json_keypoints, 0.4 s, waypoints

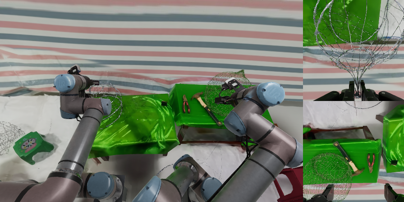R 374 -333 415, 49 0 -87, 1 100 0, 88. L 530 404 341, 67 0 -75, 0 100 0, 12. Camera -88 26 1076, 56 2 -83, 5 -100 1
{"right": {"points": [316.0, -332.6, 519.7, 373.9, -386.7, 414.8, 375.1, -279.1, 415.1]}, "left": {"points": [449.7, 404.7, 430.6, 529.8, 420.6, 341.2, 529.7, 388.1, 341.3]}}

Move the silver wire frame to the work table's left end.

{"left": {"points": [449.7, 405.0, 429.8, 529.9, 440.8, 340.4, 529.9, 368.5, 340.6]}}
